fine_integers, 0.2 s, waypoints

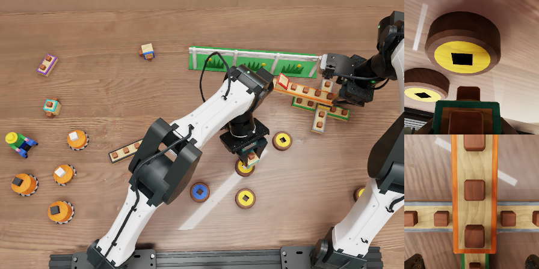R 403 -315 120, 7 25 -96, 95 -31 -1, 58. L 243 -86 72, -49 -24 -84, 48 -88 -3, 31. Camera 20 38 903, 33 -1 -94, -2 -100 0
40269,-31548,11999,-23941,-17424,-3149,5767,24339,-8635,7217,28176,7329,-8470,3088

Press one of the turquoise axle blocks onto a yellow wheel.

40279,-31520,11980,-23914,-17436,-3166,5786,24345,-8669,7173,28132,7290,-8500,0
